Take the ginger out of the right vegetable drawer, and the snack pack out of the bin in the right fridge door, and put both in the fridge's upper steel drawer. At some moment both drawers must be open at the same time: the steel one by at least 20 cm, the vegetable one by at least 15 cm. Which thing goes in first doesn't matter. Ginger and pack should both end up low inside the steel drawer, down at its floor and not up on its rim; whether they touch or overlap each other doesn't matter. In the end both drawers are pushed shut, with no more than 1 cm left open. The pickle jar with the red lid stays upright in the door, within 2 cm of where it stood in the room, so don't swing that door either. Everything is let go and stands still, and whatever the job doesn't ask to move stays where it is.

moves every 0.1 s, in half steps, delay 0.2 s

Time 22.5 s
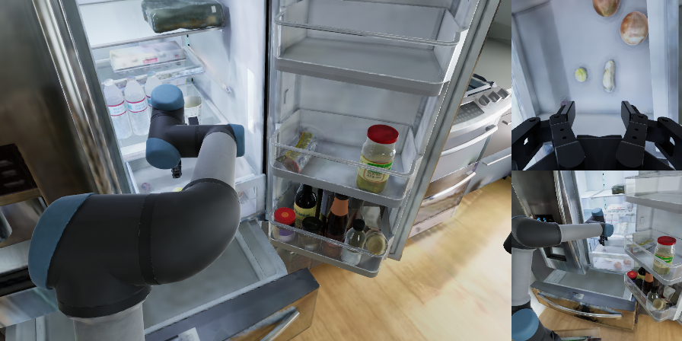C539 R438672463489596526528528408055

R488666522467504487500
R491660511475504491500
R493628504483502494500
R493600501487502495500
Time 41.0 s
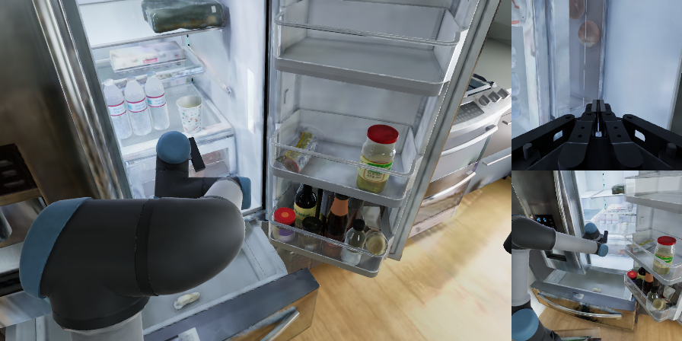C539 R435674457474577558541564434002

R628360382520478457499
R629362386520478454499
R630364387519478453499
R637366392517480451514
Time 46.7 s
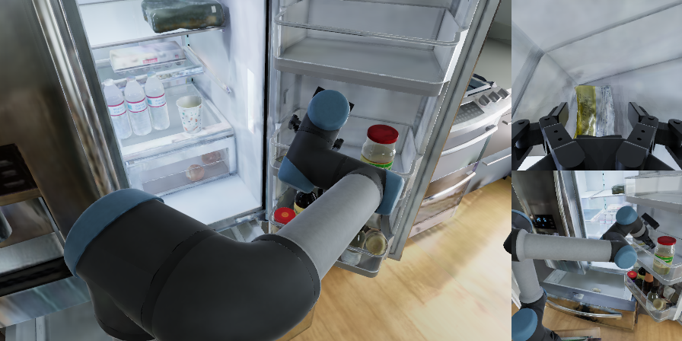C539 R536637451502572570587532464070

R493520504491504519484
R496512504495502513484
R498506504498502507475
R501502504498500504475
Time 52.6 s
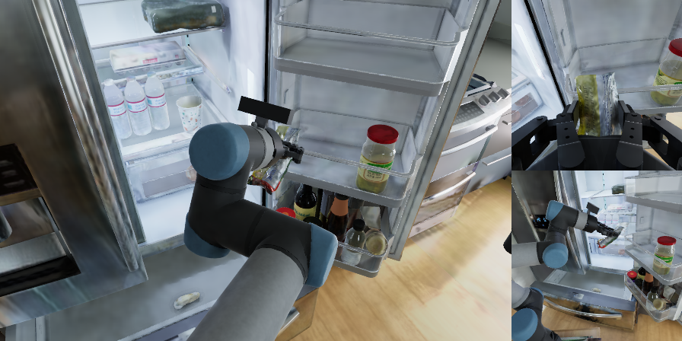C539 R512613405538553576588504453045

R418688500493546525490
R421694505493546525490
R426700517492546524490
R430702524492544524490
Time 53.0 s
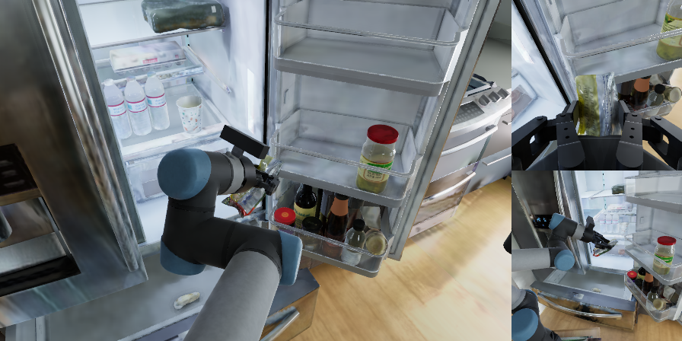C539 R504631405544559568579511439045

R435706533493544522490
R441708539493542522490
R445710543493542522490
R449712548495540521490
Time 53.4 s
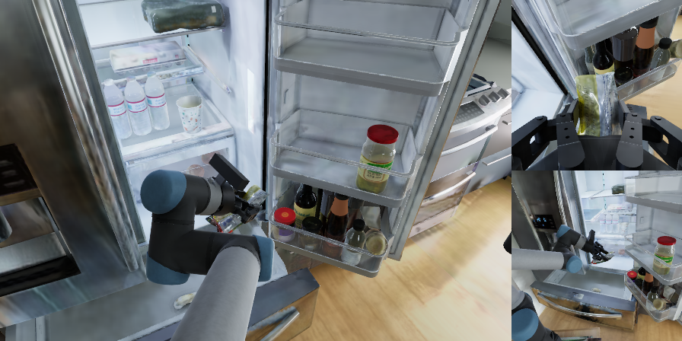C539 R495655407549566557565516425045

R453712552494538520490
R455712558495538518490
R458712561495536518490
R462712562498536518490
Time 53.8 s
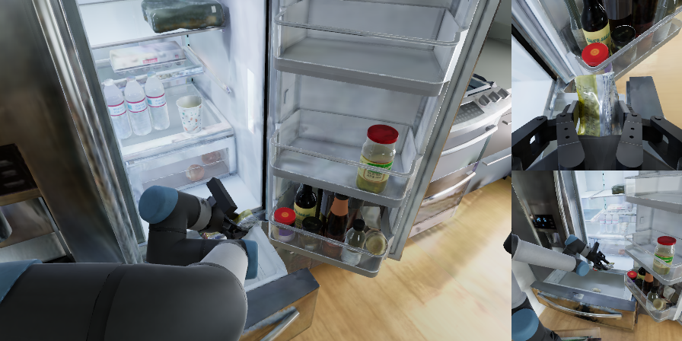C539 R489681413552572546550519415045

R465712562499534517490
R466714564499534517490
R471716563499532514490
R474718563499532514490
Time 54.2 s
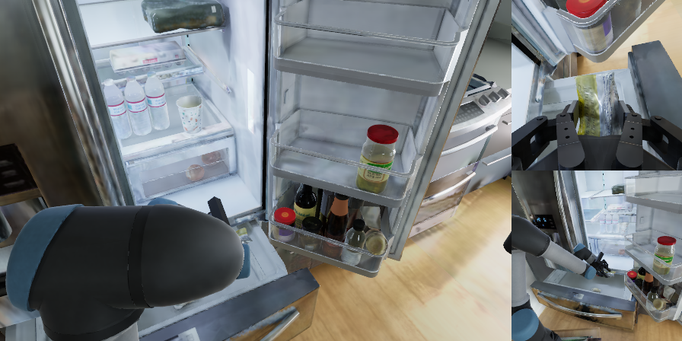C539 R484706420552577537535521409045

R475720561501530513490
R478720561502530511490
R479708557504528510490
R481694553504526510490
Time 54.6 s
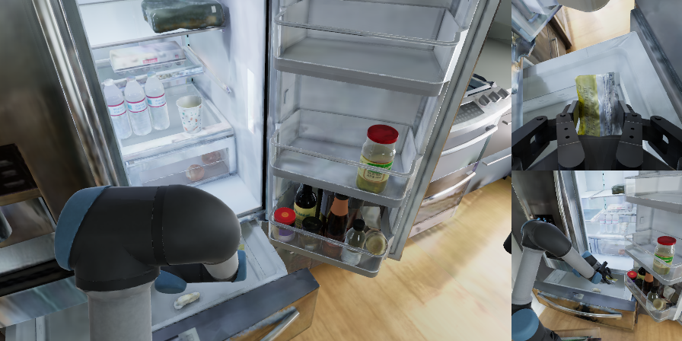C539 R481732427552580530521522405045

R484664545503520509490
R489638538504518507490
R492608529503512506490
R493584522501510504490
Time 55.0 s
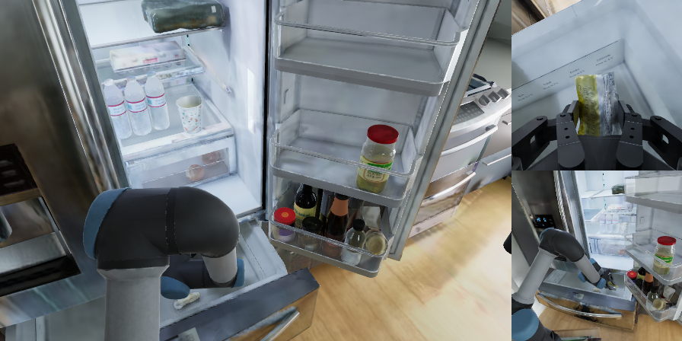C539 R479755433552582525510524403045

R495556515503506503514
R497534511501504501505
R497520508501502501519
R497510506500500500519
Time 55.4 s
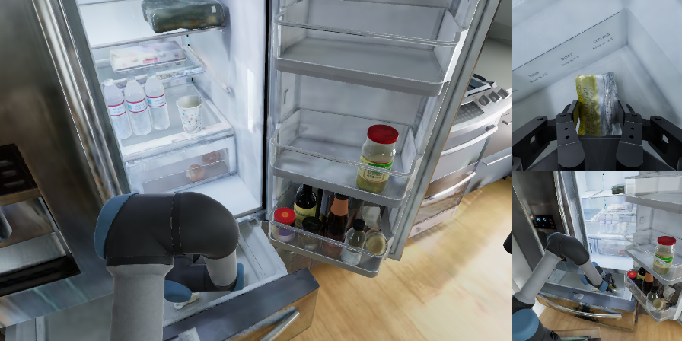C539 R478765436551583523505524403045

R498506504500500500519
R498504504500500500511
R499504501500500500507
hold
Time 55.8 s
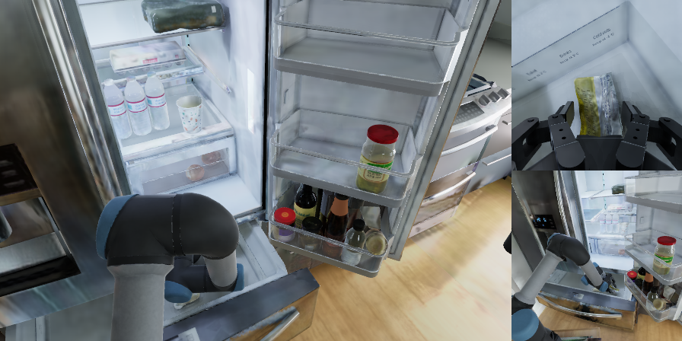C539 R478767436551583523504525403060

hold
hold
hold
hold
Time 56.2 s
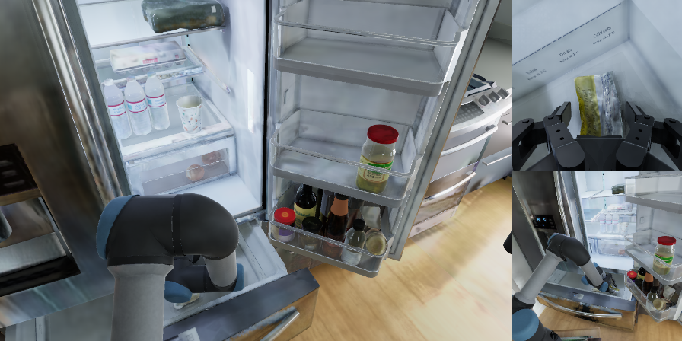C539 R477767436551583523504525403064

hold
R500490497
R500480494
R499454487
R498428480
R494392464498496504500
R493364452497492508500
R493346433491482519500
R493338419486474529500
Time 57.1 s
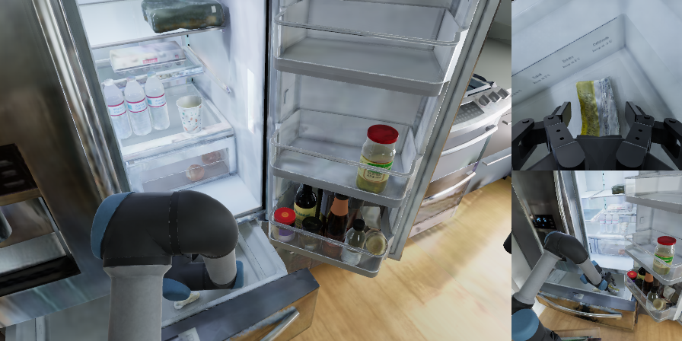C539 R477760434551583523505524403064

R497342402483468538500
R501348390483462543500
R508364373483460546492
R511378359484458548492
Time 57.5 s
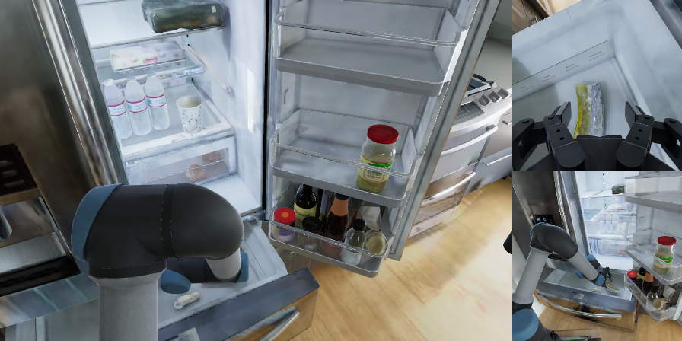C539 R476742426540589523511520403064

R517402345487458550484
R523420334488458552484
R528446324491458552483
R532464320494458552486
